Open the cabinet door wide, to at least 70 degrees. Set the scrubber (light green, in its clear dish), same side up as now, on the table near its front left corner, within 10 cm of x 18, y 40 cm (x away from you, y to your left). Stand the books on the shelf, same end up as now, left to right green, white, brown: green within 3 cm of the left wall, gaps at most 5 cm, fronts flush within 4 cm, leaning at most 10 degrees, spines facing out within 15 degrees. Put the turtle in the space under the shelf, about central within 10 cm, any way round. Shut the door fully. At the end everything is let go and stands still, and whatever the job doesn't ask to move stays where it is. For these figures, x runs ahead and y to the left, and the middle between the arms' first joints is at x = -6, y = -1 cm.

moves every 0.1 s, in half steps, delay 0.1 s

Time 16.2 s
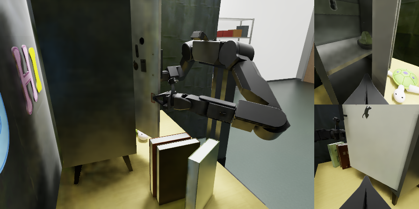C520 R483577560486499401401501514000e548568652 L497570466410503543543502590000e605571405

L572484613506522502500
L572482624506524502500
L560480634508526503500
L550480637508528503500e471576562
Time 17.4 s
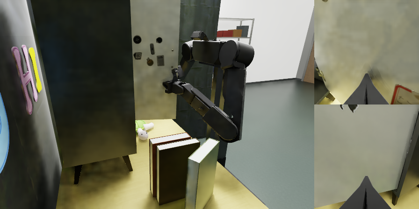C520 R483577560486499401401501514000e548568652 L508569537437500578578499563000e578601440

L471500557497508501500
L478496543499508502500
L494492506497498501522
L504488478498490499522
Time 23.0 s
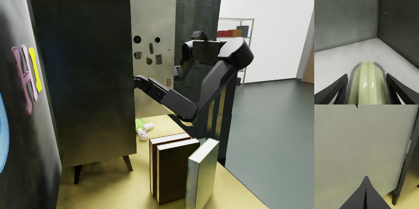C520 R483577560486499401401501514000e548568652 L433567492404526505506502600061e535579444

L500502500503500499460
L500502500503500499460
L500502500503500499460
L500502500503500499473
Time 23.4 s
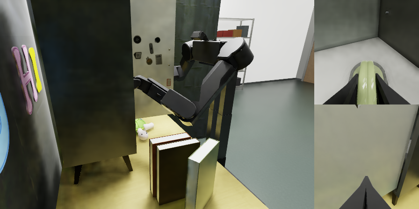C520 R483577560486499401401501514000e548568652 L433568492404526505506502600027e535578444

L500502500503500499474
L501504503502500501474
hold
L501504503
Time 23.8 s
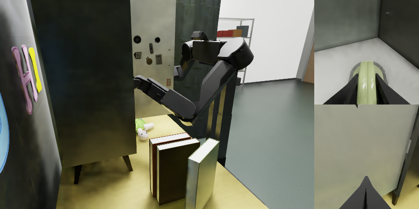C520 R483577560486499401401501514000e548568652 L433567492403526505506501600027e535578444

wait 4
L508480501
L514460503
L536444500
L555430495498500506490
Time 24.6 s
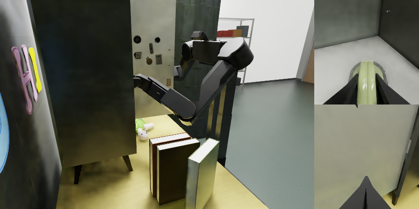C520 R483577560486499401401501514000e548568652 L435567492405530504504499600027e535578443

L591436484498498512490
L615456470498496512490
L638494471497498508490
L643518475498498506490
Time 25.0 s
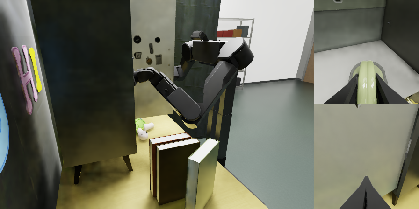C520 R483577560486499401401501514000e548568652 L451557487403525499499500600027e541580437

L643526475501500504490
L641524470500498506490
L639530468498498506490
L639536470499498504490
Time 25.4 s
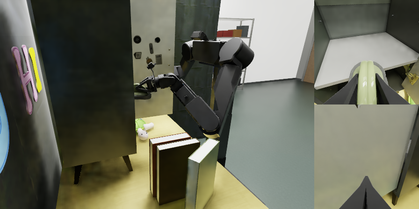C520 R483577560486499401401501514000e548568652 L477563480403523494494500600027e560588430

L636536464499494502490
L636538464501494503490
L633538461501492503490
L635546457499490497490
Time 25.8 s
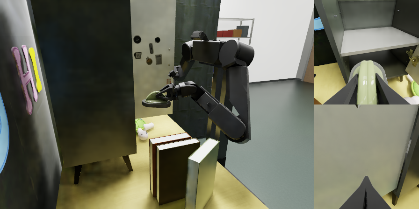C520 R483577560486499401401501514000e548568652 L502571472403519488488500599027e586591424

L628542457498488499490
L627544455499486497490
L624546451499484497490
L622550451499484496490
